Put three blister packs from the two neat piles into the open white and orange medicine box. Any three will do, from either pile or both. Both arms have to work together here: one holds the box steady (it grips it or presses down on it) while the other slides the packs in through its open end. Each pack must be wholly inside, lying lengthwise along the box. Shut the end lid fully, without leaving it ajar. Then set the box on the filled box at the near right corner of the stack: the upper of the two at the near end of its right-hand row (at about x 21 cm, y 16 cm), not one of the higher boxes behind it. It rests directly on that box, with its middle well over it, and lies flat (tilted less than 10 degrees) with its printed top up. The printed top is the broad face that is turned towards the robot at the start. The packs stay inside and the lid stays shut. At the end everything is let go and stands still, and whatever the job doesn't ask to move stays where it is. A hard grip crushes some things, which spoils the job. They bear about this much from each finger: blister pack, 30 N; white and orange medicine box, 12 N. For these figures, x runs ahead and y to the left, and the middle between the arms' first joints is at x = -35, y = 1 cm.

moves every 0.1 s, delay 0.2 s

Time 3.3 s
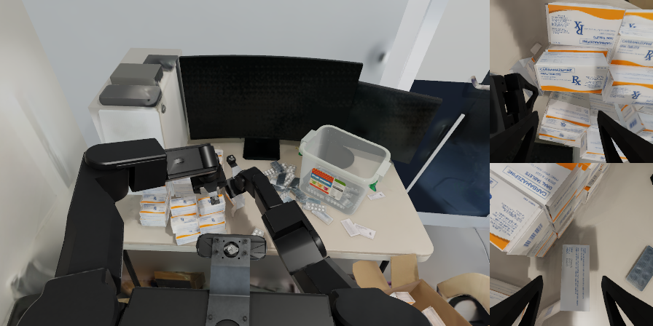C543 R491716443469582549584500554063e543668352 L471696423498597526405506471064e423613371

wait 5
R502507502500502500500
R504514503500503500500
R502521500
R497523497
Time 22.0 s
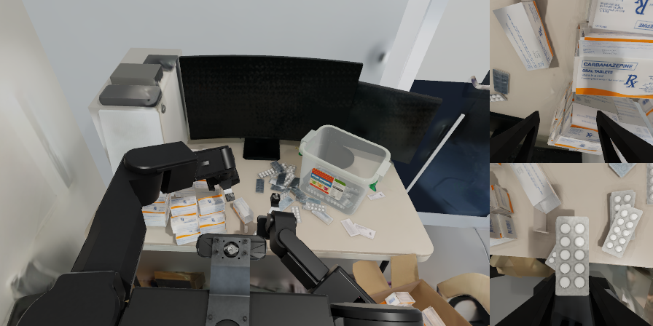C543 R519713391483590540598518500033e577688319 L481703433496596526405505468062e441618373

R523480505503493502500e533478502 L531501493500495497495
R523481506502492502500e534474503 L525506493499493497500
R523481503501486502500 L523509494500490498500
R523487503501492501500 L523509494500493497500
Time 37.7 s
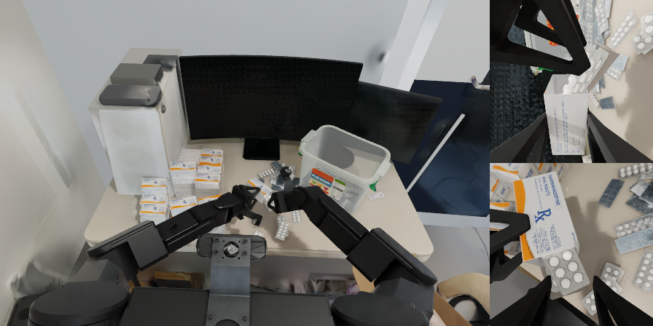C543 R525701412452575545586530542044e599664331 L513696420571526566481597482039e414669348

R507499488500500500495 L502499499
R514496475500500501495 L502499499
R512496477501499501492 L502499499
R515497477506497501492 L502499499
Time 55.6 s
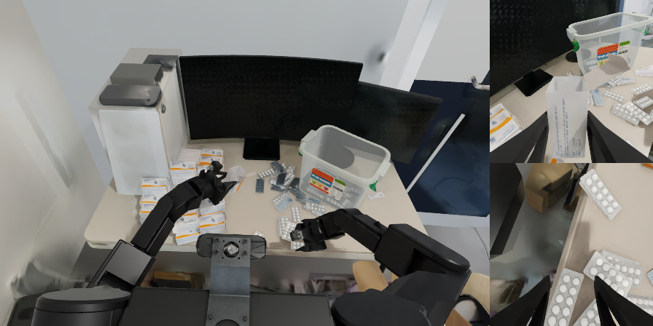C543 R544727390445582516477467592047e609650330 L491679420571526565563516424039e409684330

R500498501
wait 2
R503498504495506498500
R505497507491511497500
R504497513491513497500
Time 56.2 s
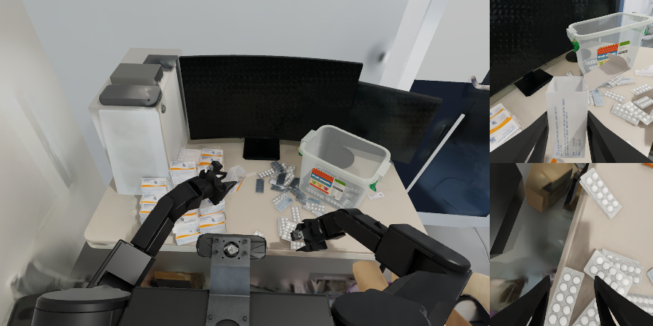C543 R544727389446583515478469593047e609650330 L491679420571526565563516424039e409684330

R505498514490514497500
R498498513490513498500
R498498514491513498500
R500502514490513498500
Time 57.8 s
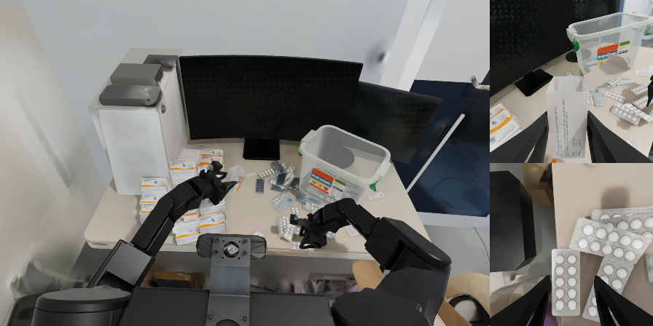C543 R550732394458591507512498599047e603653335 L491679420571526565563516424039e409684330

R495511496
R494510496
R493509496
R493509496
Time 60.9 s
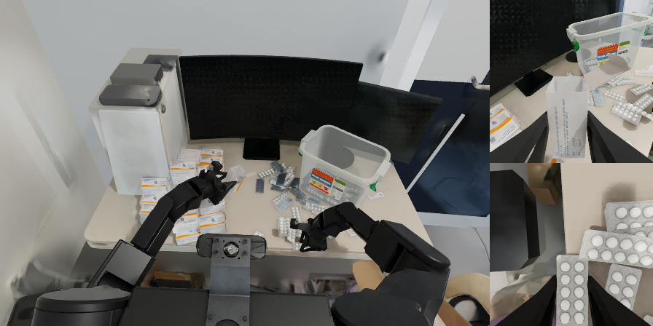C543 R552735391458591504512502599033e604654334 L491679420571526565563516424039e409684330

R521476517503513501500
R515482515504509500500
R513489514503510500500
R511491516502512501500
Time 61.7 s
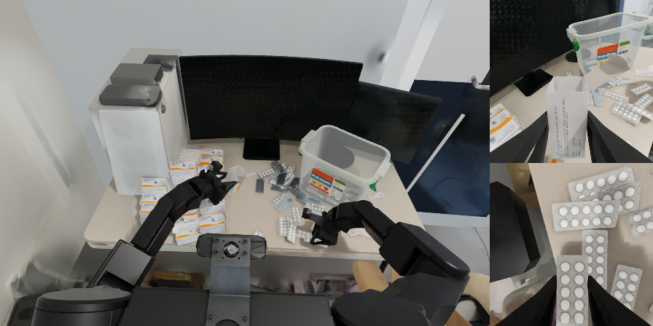C543 R560728395460591512533502594033e609651329 L491679420571526565563516424039e409684330

R515495511501509500500
R514495510501507499500
R513495510501507500500
R512495512501509500500
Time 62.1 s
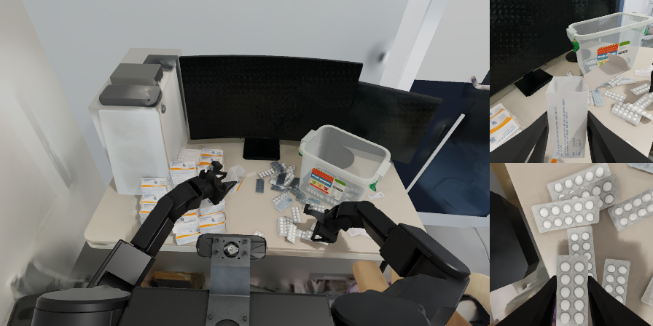C543 R562728398461591517542501591033e609652328 L491679420571526565563516424039e409684330

R511495512501509500500
R508495508501505500500
R507495506501503500500
R506495506
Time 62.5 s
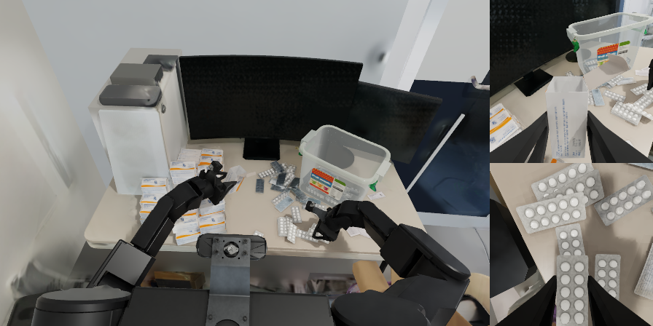C543 R564728400463591519549501587033e609652328 L491679420571526565563516424039e409684330

R506495506
R506495506
R506495506
R505496505
R505497503
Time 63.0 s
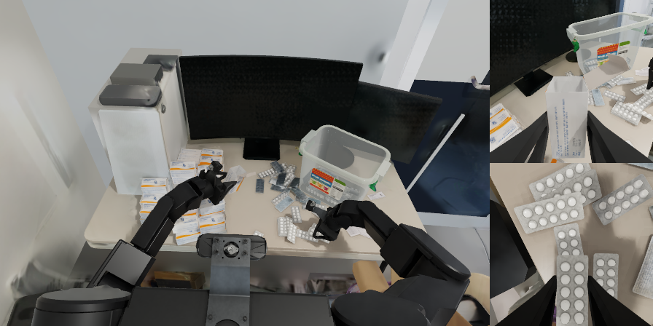C543 R564727400463591520550501587033e609652328 L491679420571526565563516424039e409684330

R504497502
R503497502
R502498502
hold
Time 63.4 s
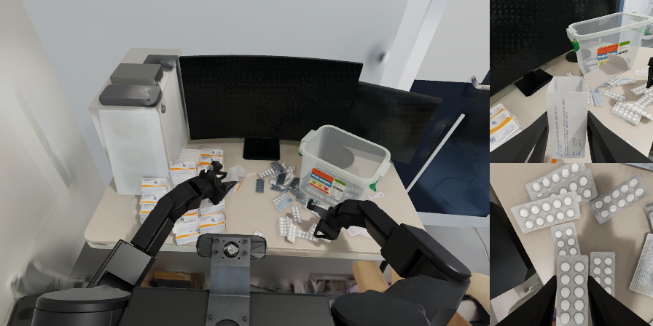C543 R565727401464591520551501586033e610652328 L491679420571526565563516424039e409684330

hold
R503500507
R505500514501499500500
R507500523
R502501525
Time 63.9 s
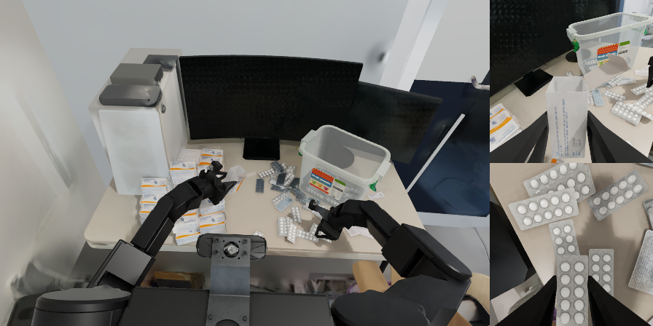C543 R567727401464591521551501586033e609652328 L491679420571526565563516424039e409684330

R495509520
R496516514
R496518505
R495515501498499499500
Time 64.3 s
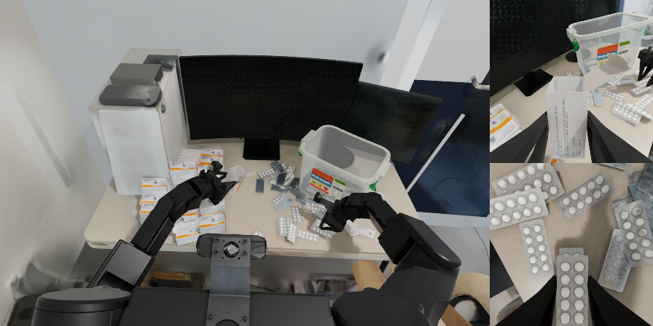C543 R571728409463590523552499585033e606650334 L491679420571526565563516424039e409684330

R492510500
R491507500
R489503501
R489502501
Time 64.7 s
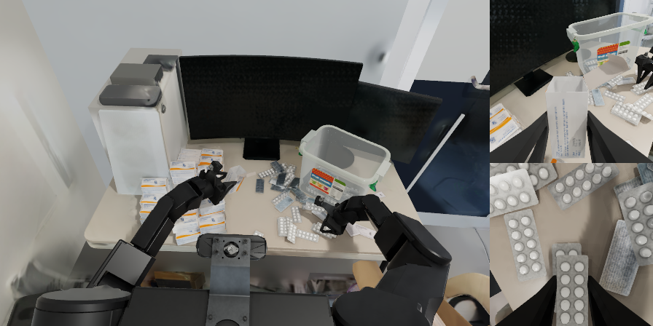C543 R573733410464591522553501585033e603651336 L491679420571526565563516424039e409684330

R489502501500498500514
R489502501500498500514
R489502500500498500510
R491501500
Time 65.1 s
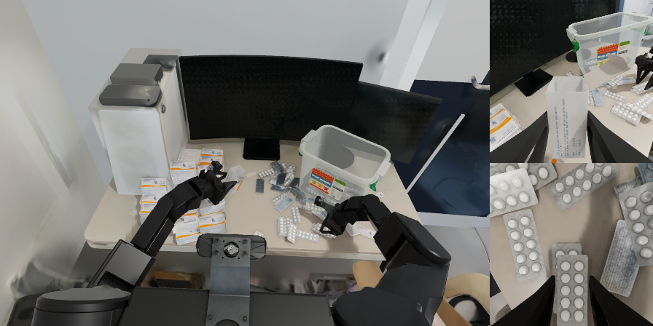C543 R573733410464591522553501585040e603651336 L491679420571526565563516424039e409684330

R495500501
R497500500
R497499501
R498499501
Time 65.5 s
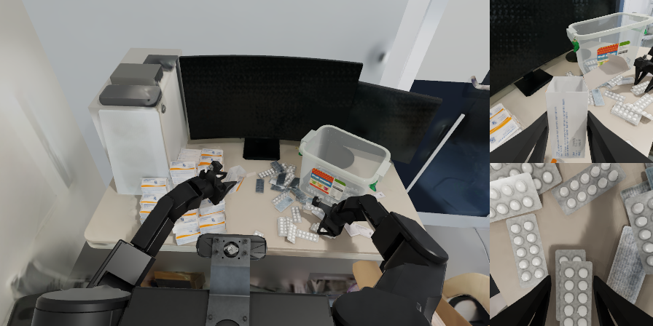C543 R571734410464591521552501585045e602652337 L491679420571526565563516424039e409684330

R500491503
R501484504
R497476504
R496473501502498500500
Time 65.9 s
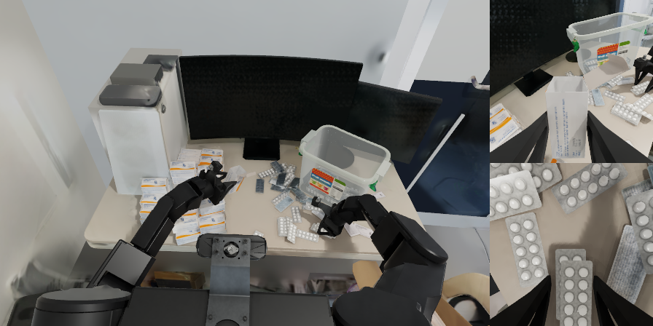C543 R571734410465591520552501586045e602651337 L491679420571526565563516424039e409684330

R488480495502494499500
R485488492501492498500
R483493493500493499500
R485496493500493499500
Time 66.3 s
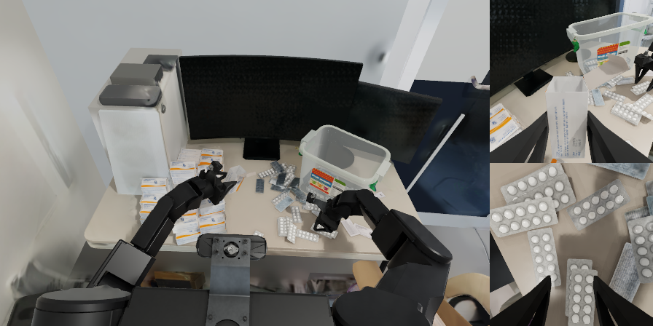C543 R567728409465592518548501588045e603650337 L491679420571526565563516424039e409684330

R486498493499493498500
R484498494500494498500
R483497497500495499500
R487498496500495499500
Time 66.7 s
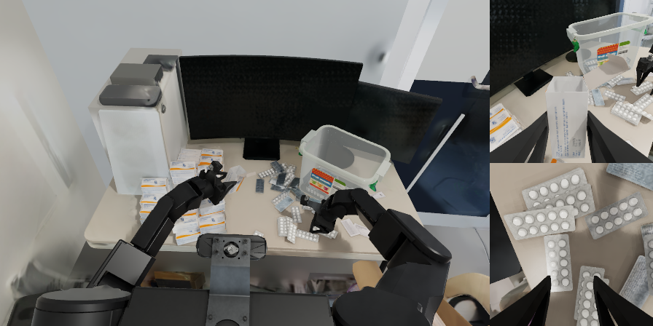C543 R561727406467593514539501592045e603650337 L491679420571526565563516424039e409684330

R491501498500497500500
R493502498
R494503497500498500500
R494505496500497500500
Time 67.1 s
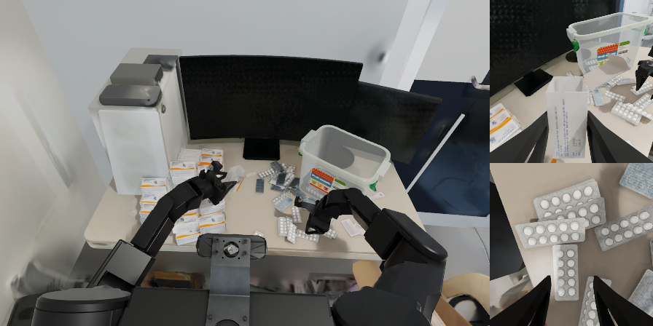C543 R558727405468594512536500593045e602651338 L491679420571526565563516424039e409684330

R494506495499497500500
R495505496
R498503498e498506498
R501502498e500505497
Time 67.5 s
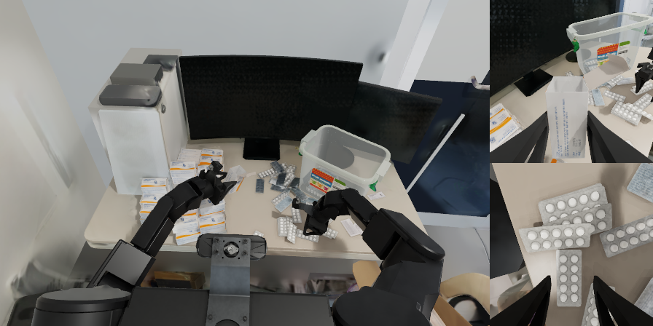C543 R555728405467594511532500595045e601651339 L491679420571526565563516424039e409684330

hold
R501504497
R501504496
R501504497
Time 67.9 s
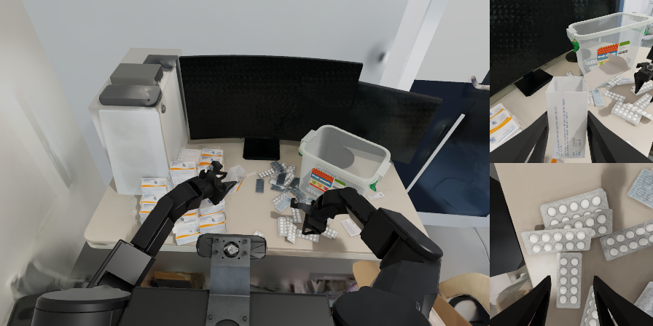C543 R555727405468594510531500595045e600651339 L491679420571526565563516424039e409684330

R501502498
hold
hold
R502501500
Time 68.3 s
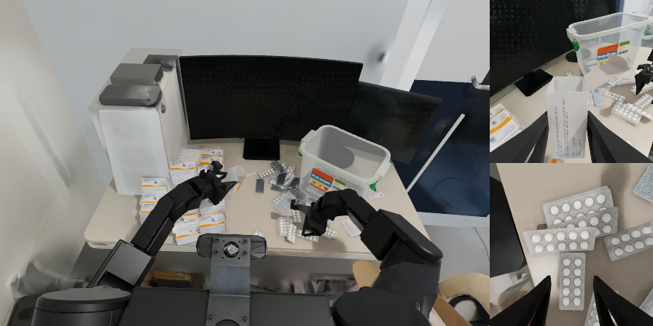C543 R555728404468594510531501595045e600652338 L491679420571526565563516424039e409684330

R502501500
R502501500
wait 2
R500506500
R499510500500501499500
R498513500
R493511499
R493508500
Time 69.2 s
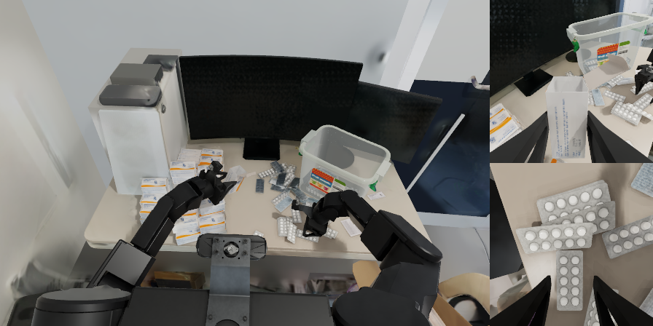C543 R556730405468594511533501594045e600653338 L491679420571526565563516424039e409684330

R496508499
R498510499
R498510498
R497509497
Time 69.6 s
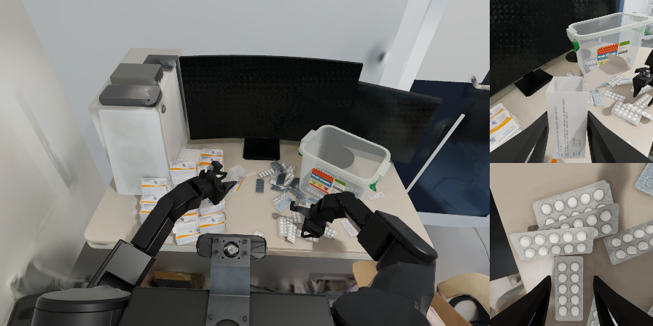C543 R555733405467594511533500594045e598654339 L491679420571526565563516424039e409684330

R497507497
R497506497
R497504497
R496504497
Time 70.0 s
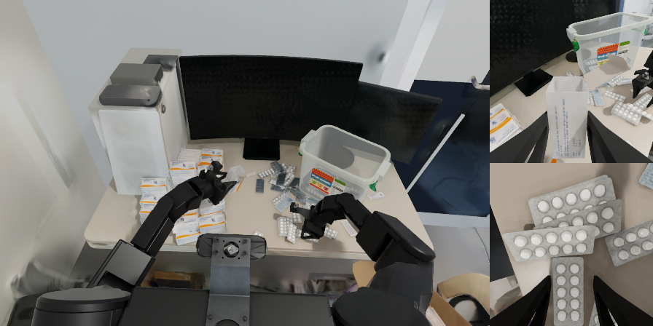C543 R555734405467594511534500594045e597654340 L491679420571526565563516424039e409684330

R496503498
R496503497
R497502498
R498501499
hold
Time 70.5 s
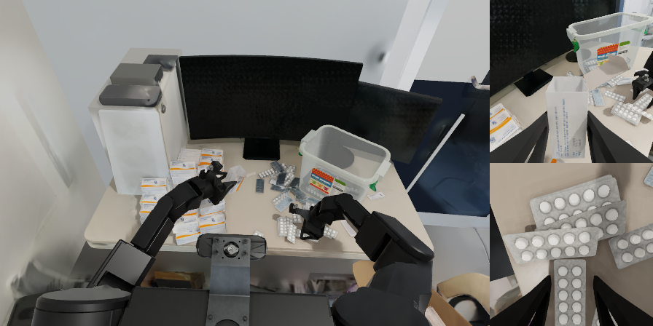C543 R554735405468594511533501594045e597655340 L491679420571526565563516424039e409684330

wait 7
R499502499
R499501500501500500495
R499502499500500500495
R499502499500500500492
R499501498500500500492
R499501498500500500493
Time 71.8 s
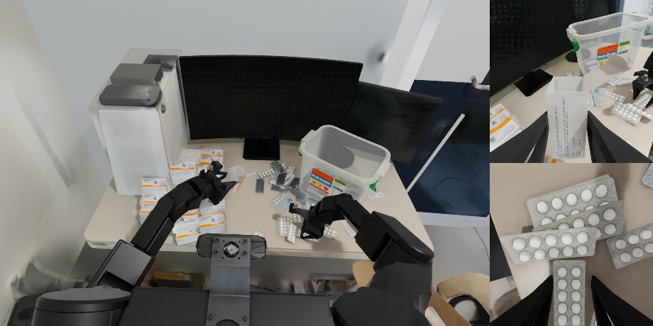C543 R554735405468594512534500594040e597655340 L491679420571526565563516424039e409684330

R499502497
R499502497
R499501498
R499502498
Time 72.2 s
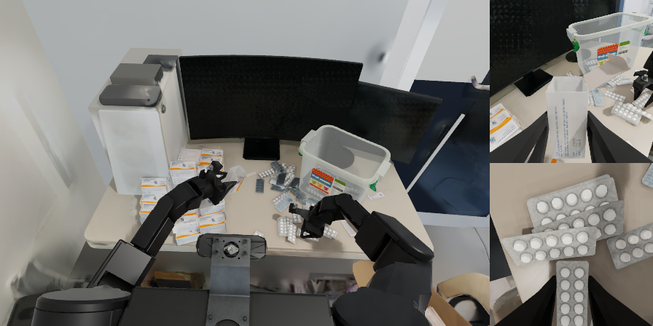C543 R554735405468594512533500594034e597655340 L491679420571526565563516424039e409684330

R499502498499500501495
R500502497499500500495
R500502499500500500495
R500502498500500500506
R500502498
R502496497
R504491497
R508482497500502501500
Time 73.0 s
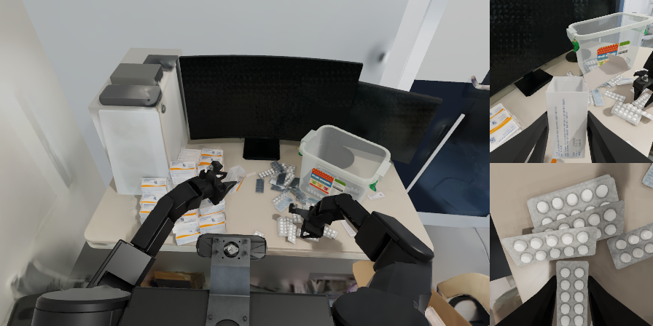C543 R554735405469594512533500594033e597655340 L491679420571526565563516424039e409684330

R513474500501504501500
R523475504503507501500
R525478507503510501500
R523484504502509500500
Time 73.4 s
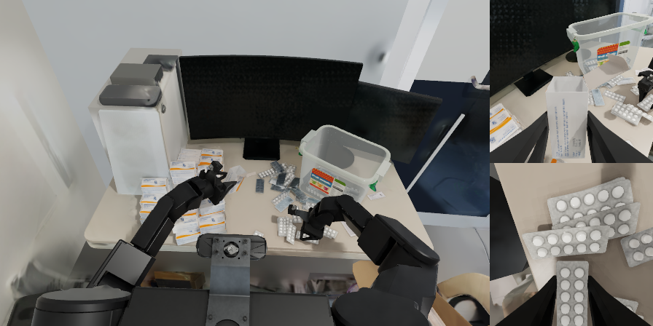C543 R554732402468594509535502594033e600655337 L491679420571526565563516424039e409684330

R518487503503507500500
R514486505503505501500
R514486506502505501500
R515486507502506500500
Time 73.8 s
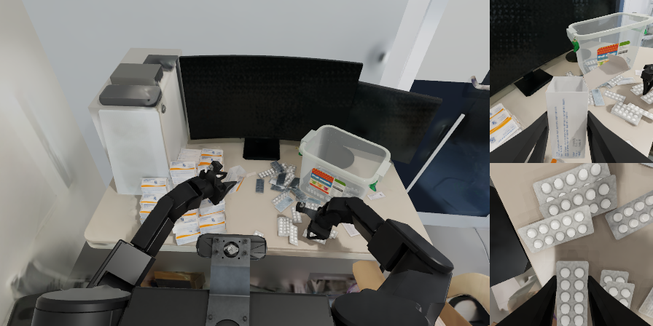C543 R559730401470594513544502590033e604654333 L491678420571526565563516424039e409684330

R517487506503506500500
R517488505502506501500
R516488506502505501500
R513487508503503500500
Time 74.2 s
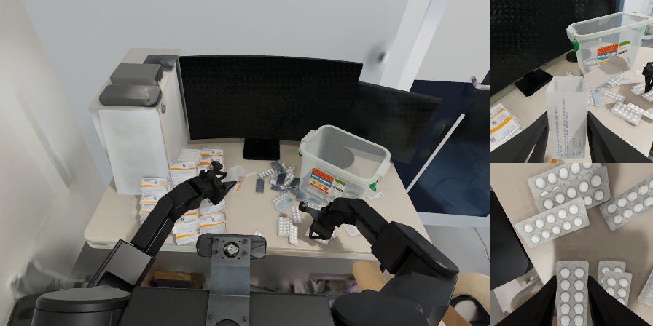C543 R562729400470594514549502587033e606654331 L491678420571526565563516424039e409684330

R511487507503502500500
R510488507502502500500
R510489507502502500500
R510489508502503500500
